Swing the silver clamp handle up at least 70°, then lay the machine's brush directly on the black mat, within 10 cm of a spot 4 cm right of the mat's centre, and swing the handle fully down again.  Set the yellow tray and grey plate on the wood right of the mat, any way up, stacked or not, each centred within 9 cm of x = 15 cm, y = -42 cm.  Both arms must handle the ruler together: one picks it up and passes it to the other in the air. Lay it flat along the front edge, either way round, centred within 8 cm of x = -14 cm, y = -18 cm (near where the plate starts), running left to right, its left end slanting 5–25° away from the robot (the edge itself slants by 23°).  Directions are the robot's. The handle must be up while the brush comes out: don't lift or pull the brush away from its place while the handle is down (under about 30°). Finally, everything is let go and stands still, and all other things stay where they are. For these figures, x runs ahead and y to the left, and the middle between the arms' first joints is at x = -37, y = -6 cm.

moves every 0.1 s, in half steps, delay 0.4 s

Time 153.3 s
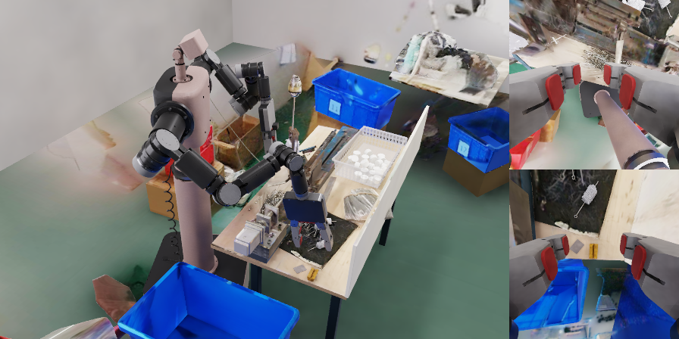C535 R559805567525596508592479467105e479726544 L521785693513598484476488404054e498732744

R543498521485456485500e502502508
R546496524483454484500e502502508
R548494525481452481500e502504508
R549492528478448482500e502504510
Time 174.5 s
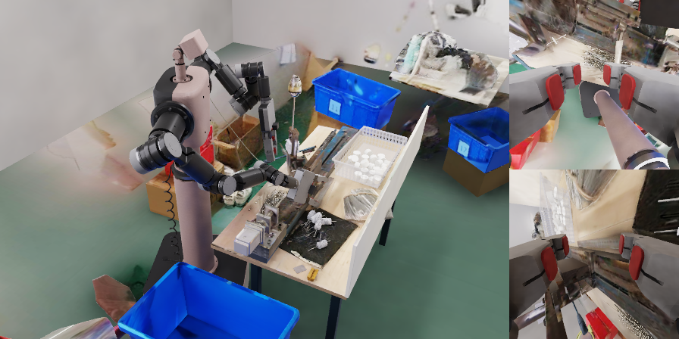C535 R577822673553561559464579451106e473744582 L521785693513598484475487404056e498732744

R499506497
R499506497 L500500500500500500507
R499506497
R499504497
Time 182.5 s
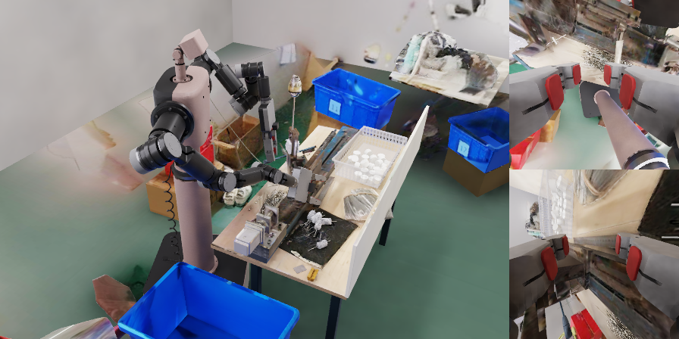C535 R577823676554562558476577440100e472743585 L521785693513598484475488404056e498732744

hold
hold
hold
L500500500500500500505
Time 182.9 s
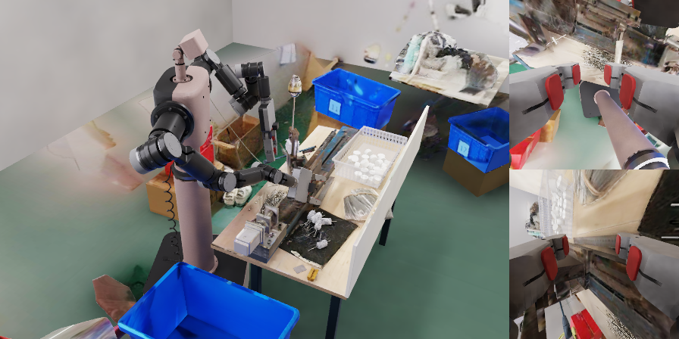C535 R577823676554562558476577440100e472743585 L521785693513598484475488404053e498732744

hold
hold
hold
hold
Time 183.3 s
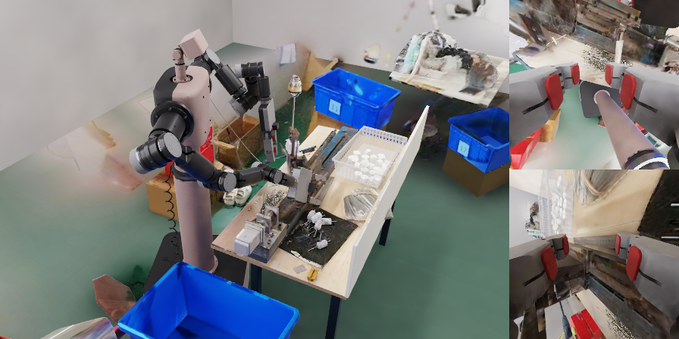C535 R577823676554562558476577440100e472743585 L521785693513598484475488404050e498732744

L500500500500500500507
hold
hold
hold
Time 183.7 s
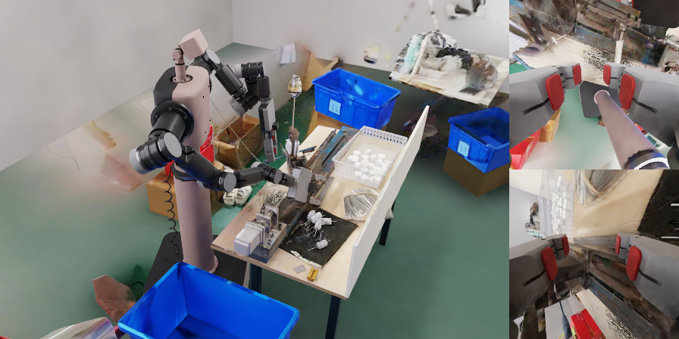C535 R577823676554562558476577440100e472743585 L521785693513598484475488404055e498732744

hold
L500500500500500500505
hold
L500500500500500500506
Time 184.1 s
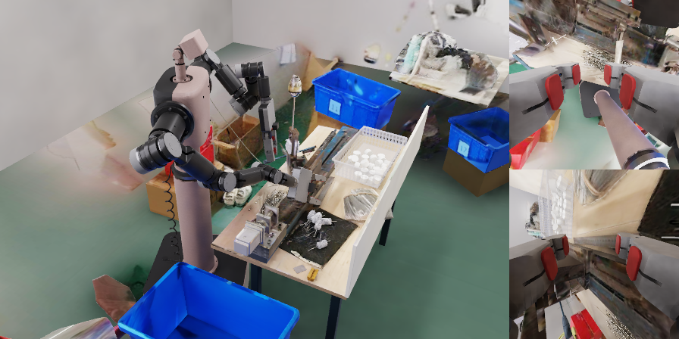C535 R577823676554562558476577440100e472743585 L521785693513598484475488404051e498732744

hold
hold
R499502497
hold
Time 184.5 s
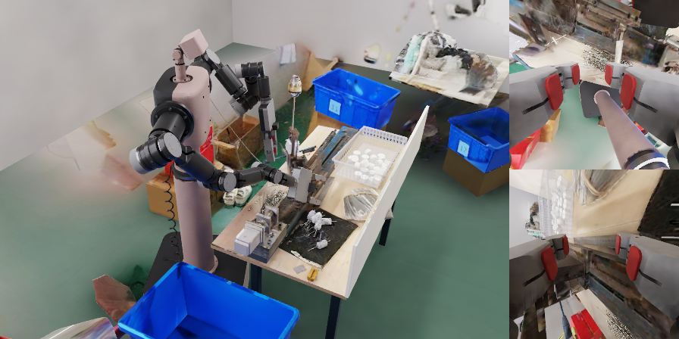C535 R577823676554562558476577440100e472743585 L521785693513598484475488404051e498732744

R499504497 L500500500500500500505
R498504499
R499504497 L500500500500500500505
L501500498
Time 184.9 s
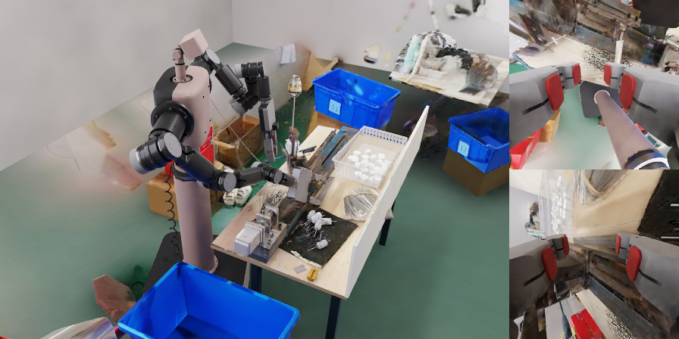C535 R577823676554562558476577440100e472743585 L521785693513598484475488404056e498732744

hold
R499504497
hold
L500500500500500500506
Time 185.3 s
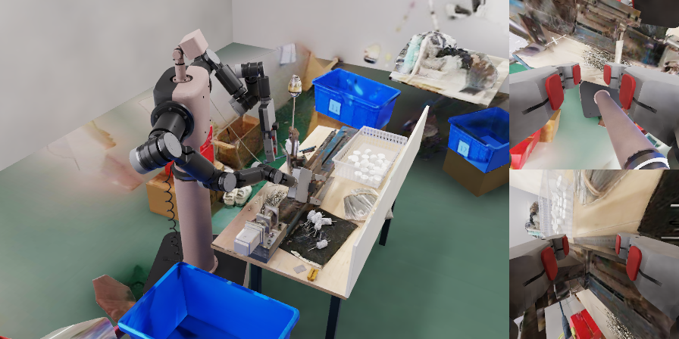C535 R577823676554562558476577440100e472743585 L521785693513598484476488404055e498732744

hold
hold
hold
hold
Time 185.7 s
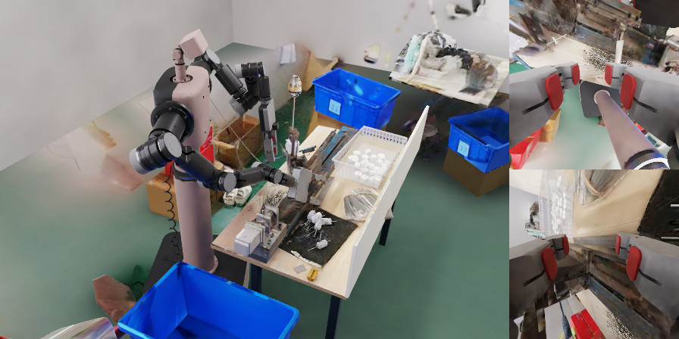C535 R577823676554562558476577440100e472743585 L521785693513598484476488404050e498732744

L498500499500500500507
hold
hold
hold
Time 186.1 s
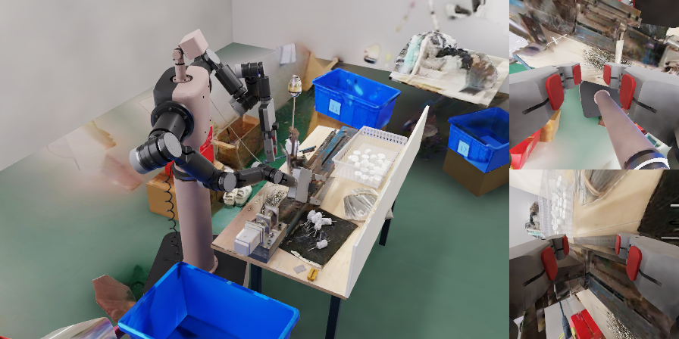C535 R577823676554562558476577440100e472743585 L521785693513598484476488404055e498732744

hold
hold
hold
L500500500500500500505
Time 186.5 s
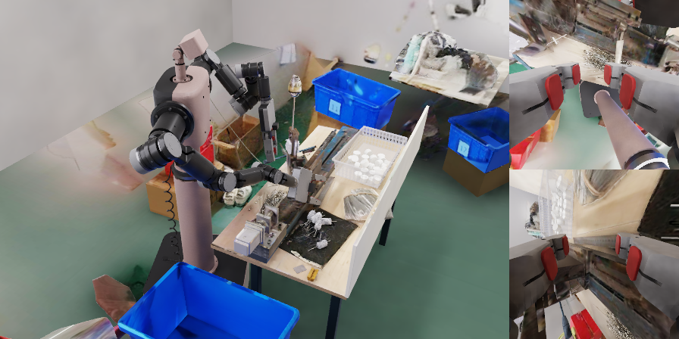C535 R577823676554562558476577440100e472743585 L521785693513598484476488404053e498732744

hold
hold
hold
hold
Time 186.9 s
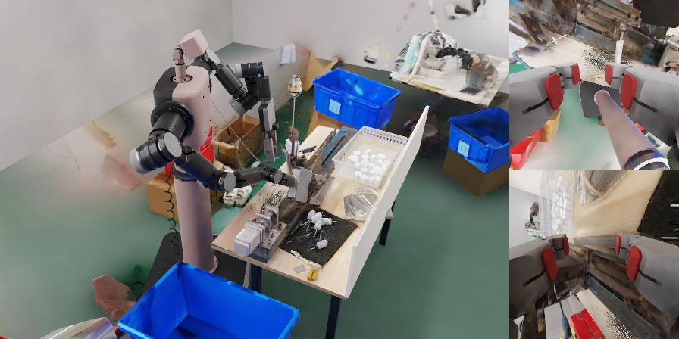C535 R577823676554562558476577440100e472743585 L521785693513598484476488404051e498732744

L500500500500500500507
hold
hold
hold
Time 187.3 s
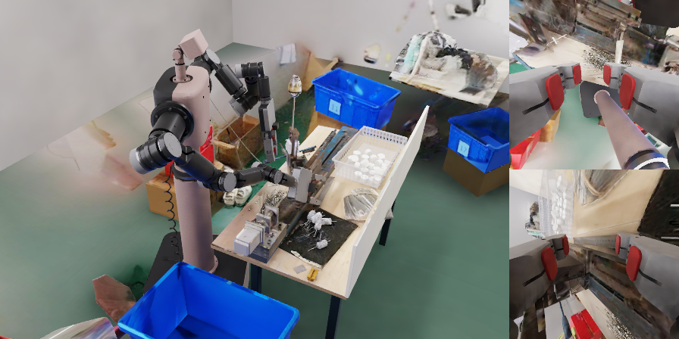C535 R577823676554562558476577440100e472743585 L521785693513598484476488404056e498732744

hold
L500500500500500500506
hold
hold
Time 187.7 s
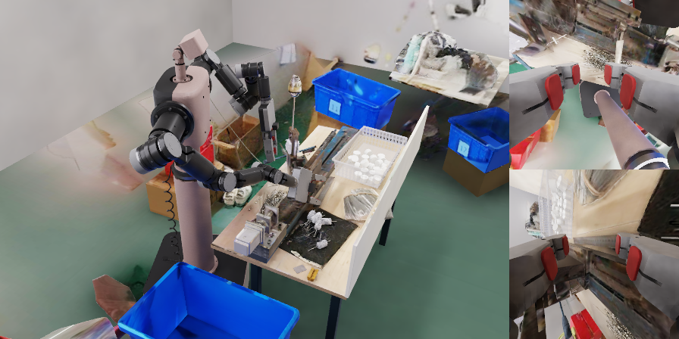C535 R577823676554562558476577440100e472743585 L521785693513598484476488404051e498732744

hold
hold
hold
hold
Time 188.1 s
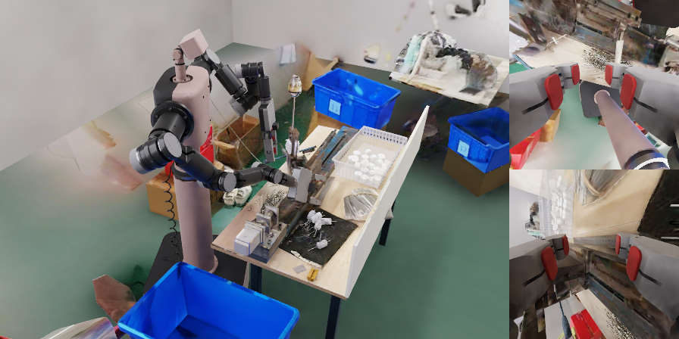C535 R577823676554562558476577440100e472743585 L521785693513598484476488404052e498732744

L500500500500500500507
hold
hold
R495502493
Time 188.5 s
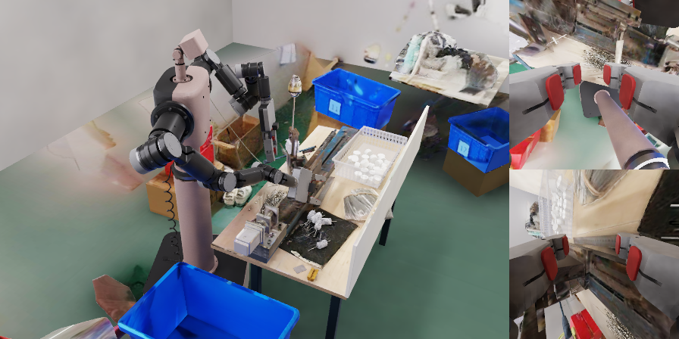C535 R577823676554562558476577440100e472743585 L521785693513598484476488404056e498732744

R491502486
R494504490
R494504490
R493504487 L500500500500500500506
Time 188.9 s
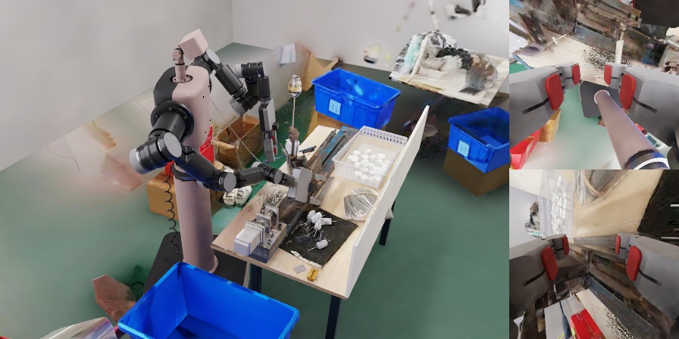C535 R577823675554562558477576440100e472744584 L521785693513598484476488404052e498732744

R495504488
R494504490
R492504489e487516495
R494502490e488514498
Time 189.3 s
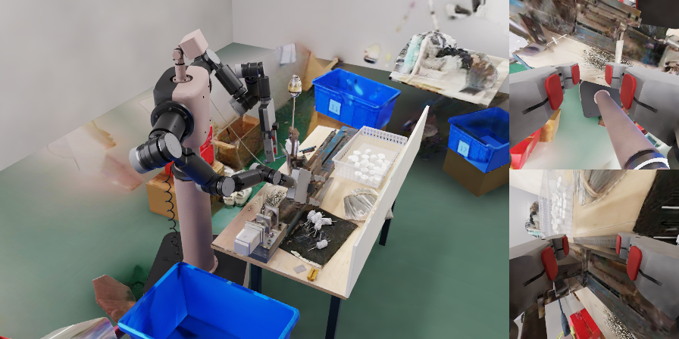C535 R576823673554562558477577440101e471746581 L521785693513598484476488404051e498732744

R497502494 L500500500500500500505
R497504494
R495504493
R493504492497500501500
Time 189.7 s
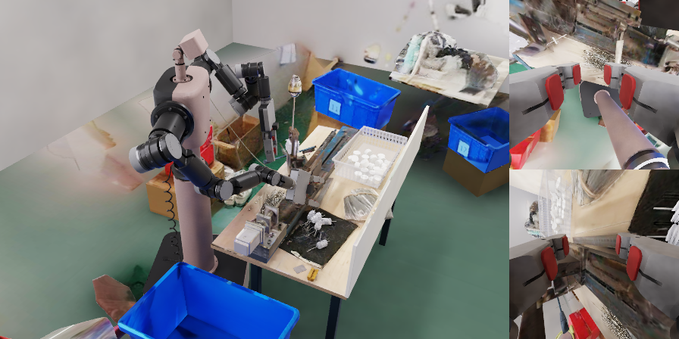C535 R574823672554562558477576440100e469748580 L521785693513598484476488404056e498732744

R495504493
R497502494 L500500500500500500505
R498502495
R501498494501504503500 L500500500500500500505
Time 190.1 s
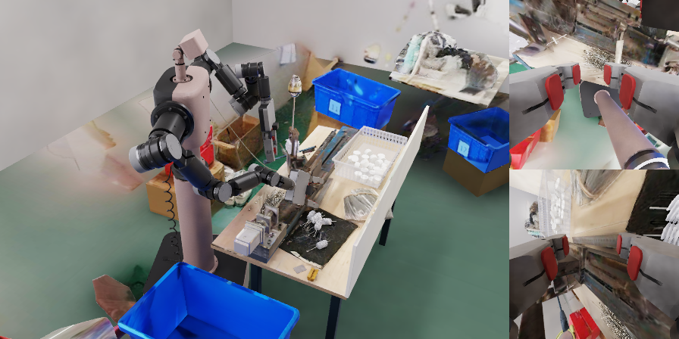C535 R573823671553562557476576439101e468750579 L521785693513598484476488404052e498732744

R502496492502506505500
R501494494503506506500
R504492493503506506500
R503494495503504504500
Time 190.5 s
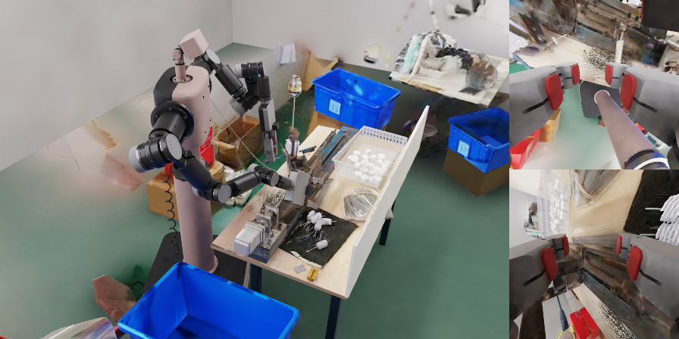C535 R573823670553563557475576440102e468750578 L521785693513598484476488404051e498732744

L500500500500500500507
hold
hold
hold
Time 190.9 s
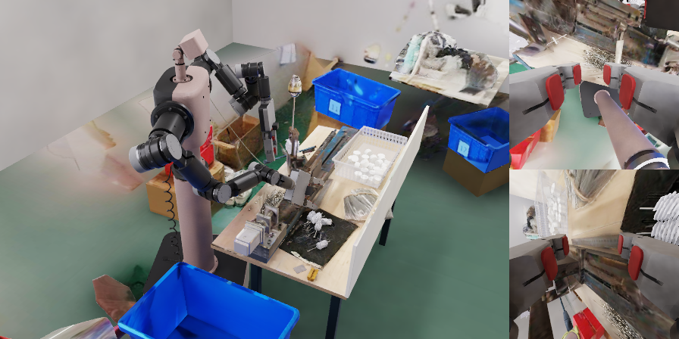C535 R573822668553564556470576442104e468750578 L521785693513598484476488404056e498732744

hold
L500500500500500500505
hold
L500500500500500500506
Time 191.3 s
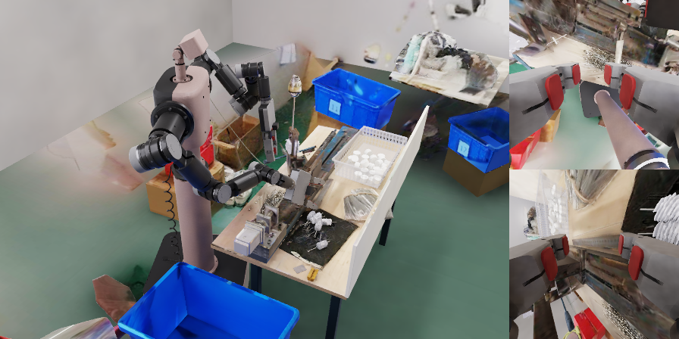C535 R574822668553564556470576442105e468750578 L521785693513598484476488404051e498732744

hold
hold
hold
hold
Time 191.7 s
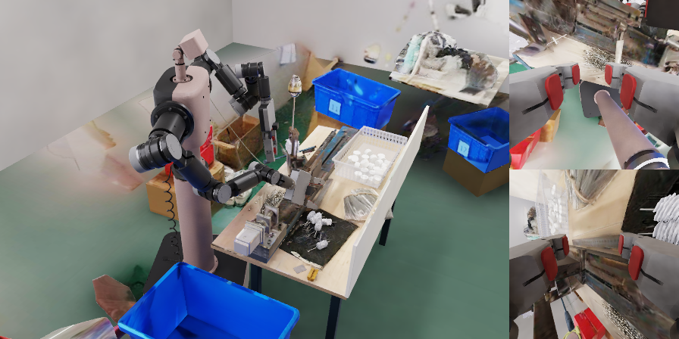C535 R574822668553564556470576442105e468750578 L521785693513598484476488404051e498732744

L500500500500500500507
hold
hold
hold
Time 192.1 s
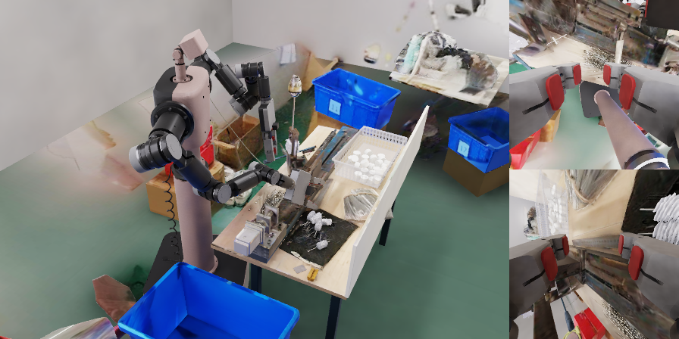C535 R573822668553564556470576442105e468750578 L521785693513598484476488404056e498732744

hold
L500500500500500500505
hold
L500500500500500500506
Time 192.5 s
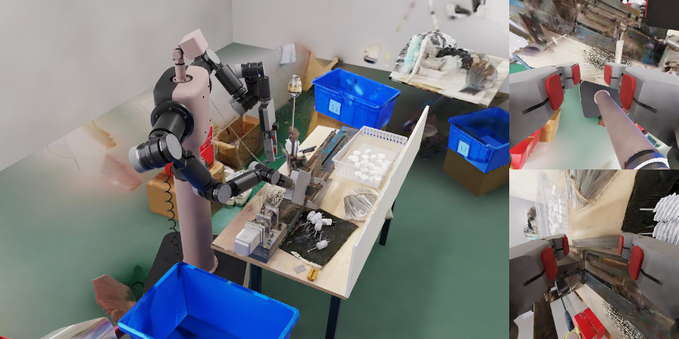C535 R573822668553564556470576442105e468750578 L521785693513598484476488404051e498732744

hold
hold
hold
hold
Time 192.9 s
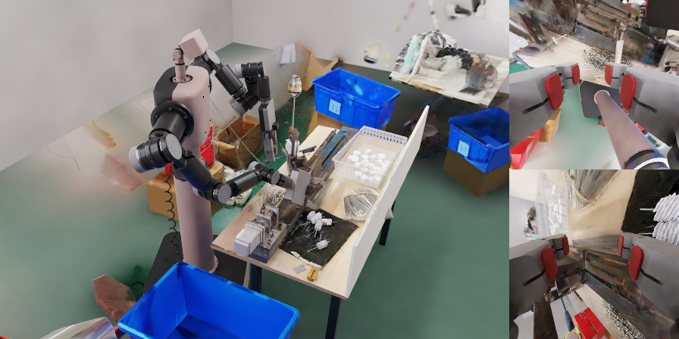C535 R573822668553564556470576442105e468750578 L521785693513598484476488404051e498732744

L500500500500500500505
hold
L500500500500500500505
hold
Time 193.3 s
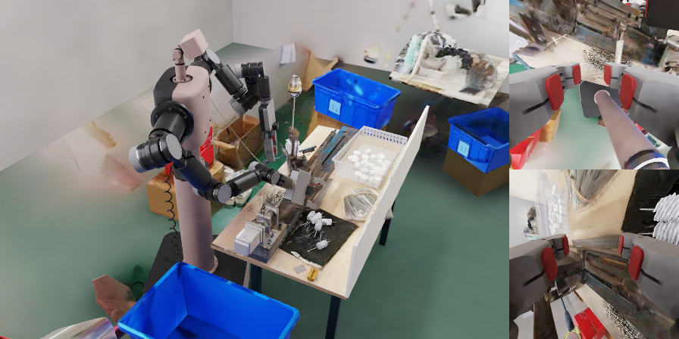C535 R573822668553564556470576442105e468750578 L521785693513598484476488404056e498732744

hold
hold
hold
L500500500500500500507
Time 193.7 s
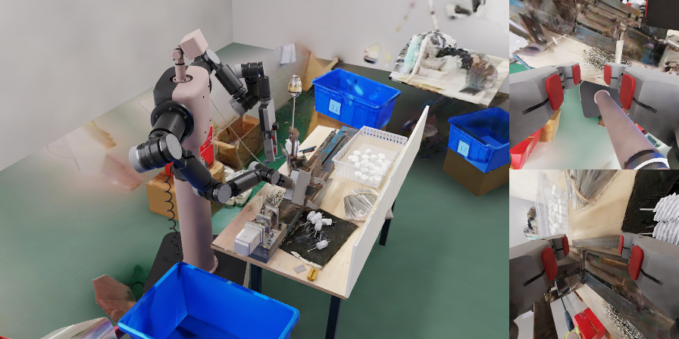C535 R573822668553564556470576442105e468750578 L521785693513598484476488404054e498732744

hold
hold
hold
hold
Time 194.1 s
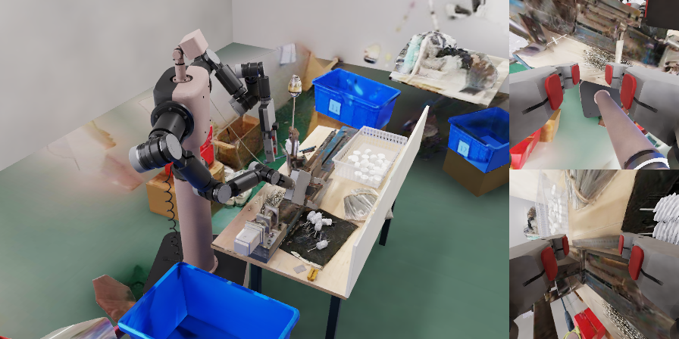C535 R574822668553564556470576442105e468750578 L521785693513598484476488404050e498732744

L500500500500500500505
hold
L500500500500500500506
hold
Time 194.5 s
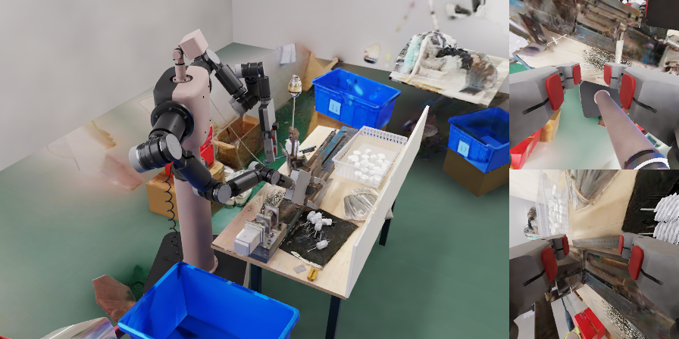C535 R574822668553564556470576442105e468750578 L521785693513598484476488404056e498732744

hold
hold
hold
L500500500500500500506
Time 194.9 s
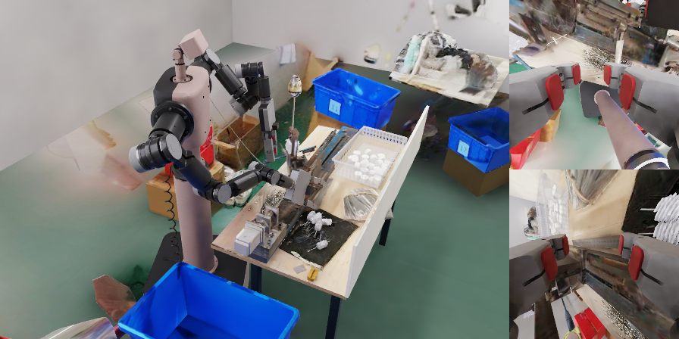C535 R574822668553564556470576442105e468750578 L521785693513598484476488404054e498732744

hold
hold
R503490504
R505480507
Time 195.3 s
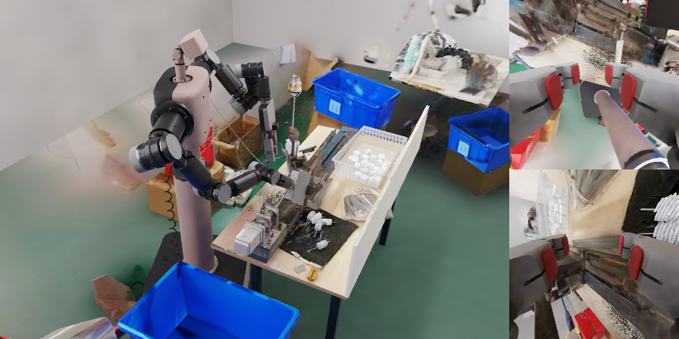C535 R574822668553564556470576442105e468750578 L521785693513598484476488404050e498732743

R510484515507502504500 L500500500500500500505
R516492522514506507500
R512496515510504507500 L500500500500500500505
R512496515511504508500
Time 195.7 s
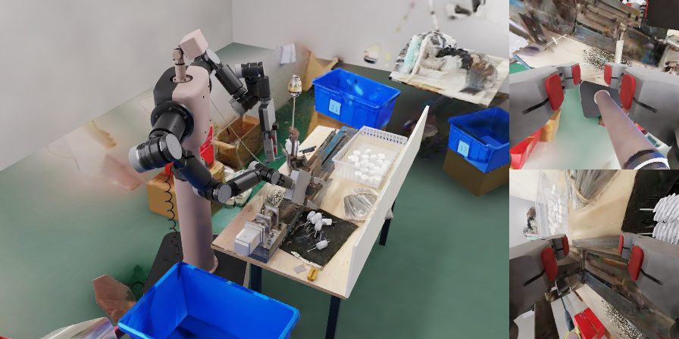C535 R574822667553565555469575441105e469749578 L521785693513598484476488404055e498732743

R517494520516506508500
R513496514511506506500
R509502509
R504512509 L500500500500500500507
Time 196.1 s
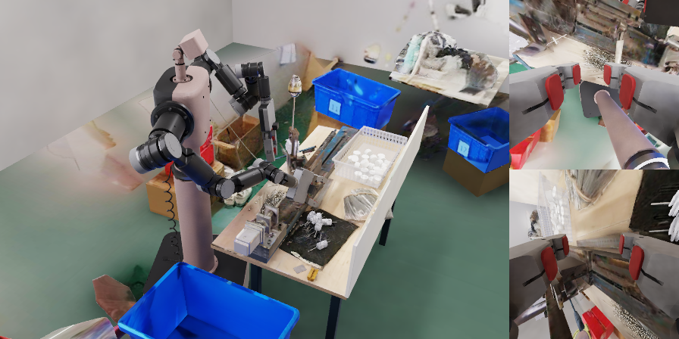C535 R576820671551562559463578450106e472745581 L521785693513598484476488404054e498732743

R501510503
R496508495e504502488
R497506494e500508482
R494512490
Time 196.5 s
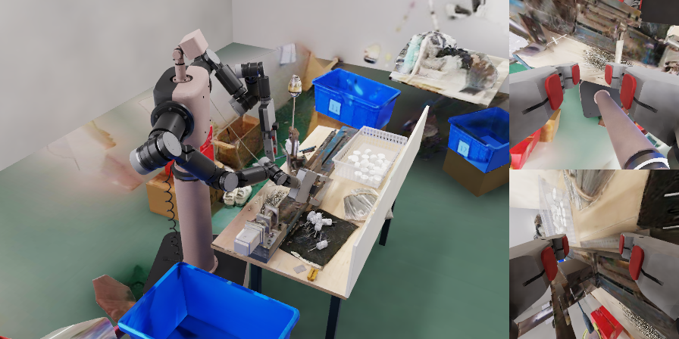C535 R578821674551561561460579455106e474741583 L521785693513598484476488404050e498732743

R494506490497498501500
R493506487495498504500
R493504487495500504500 L500500500500500500505
R495502488495500504500
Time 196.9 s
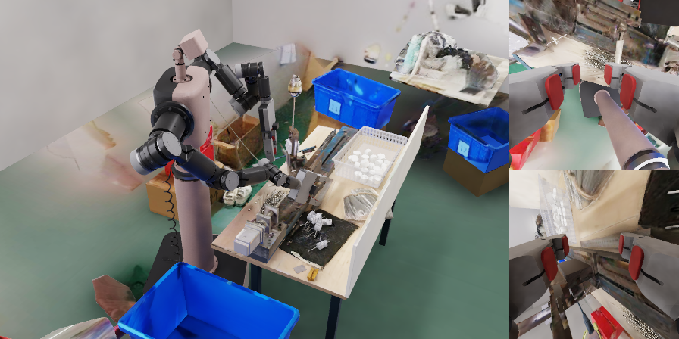C535 R578821674552560561460580455105e475740582 L521785693513598484476488404055e498732743

R494504490495498504500
R496502491495498504500
R496504491495500504500
R495502493496500503500 L500500500500500500507
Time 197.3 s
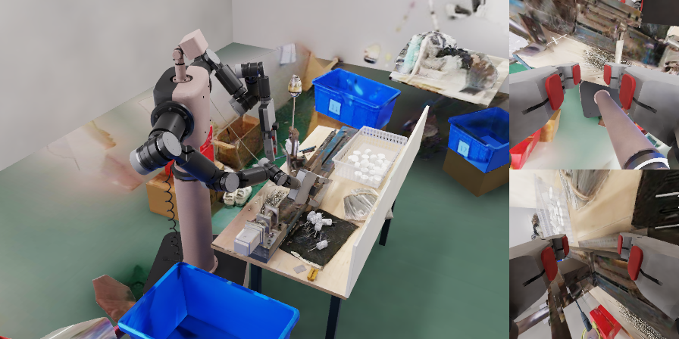C535 R577822671549563560458577453102e475740581 L521785693513598484476488404054e498732743

R494502494496500503500
R497504494496500503500
R498502495
R498502495496498503500
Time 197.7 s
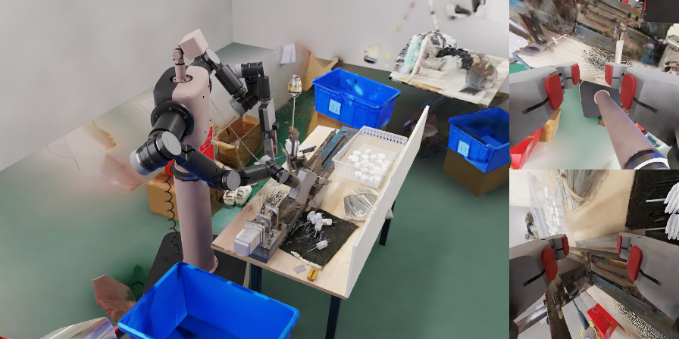C535 R576823670547566558457575450102e476739581 L521785693513598484476488404051e498732743

R496502495 L500500500500500500505
R497500496
R498502495498500504500 L500500500500500500505
R497504494
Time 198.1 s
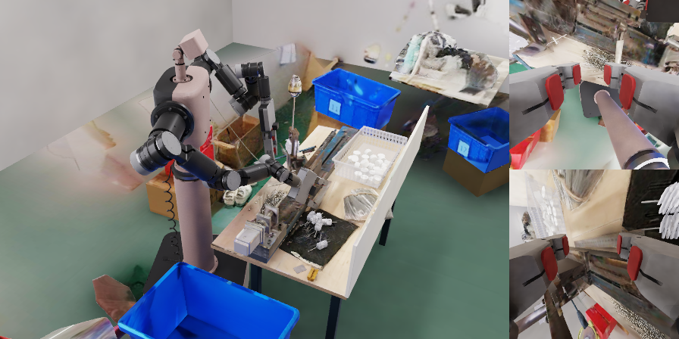C535 R575823668546569557456573448101e477738581 L521785693513598484476488404056e498732743

R497500496496500503500e500498504
R496502495
R496502498
R498504495498500504500 L500500500500500500507
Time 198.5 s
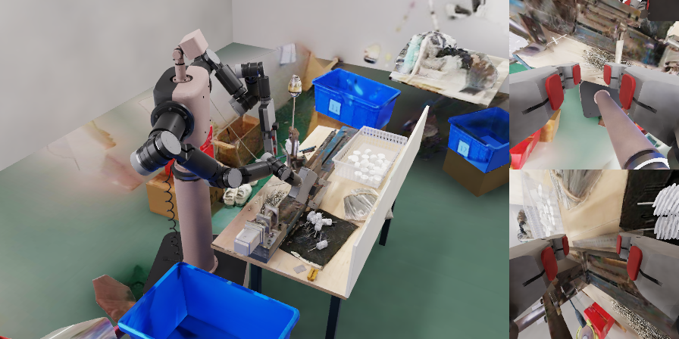C535 R574823668544570556455571446102e478736581 L521785693513598484476488404054e498732743

R497502494
R498500495
R497504496497500501500
hold
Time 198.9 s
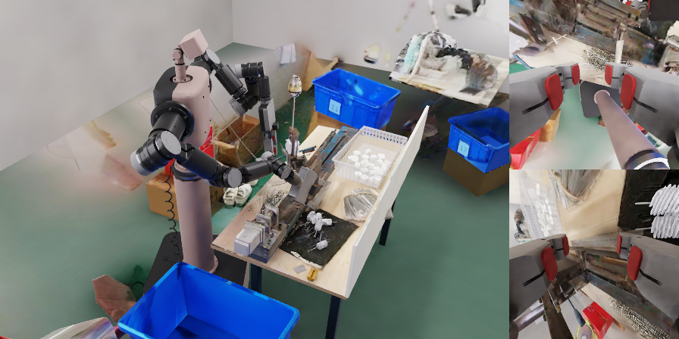C535 R574824667543572555454570445101e478736582 L521785693513598484476488404050e498732743

L500500500500500500505
hold
L500500500500500500505
hold
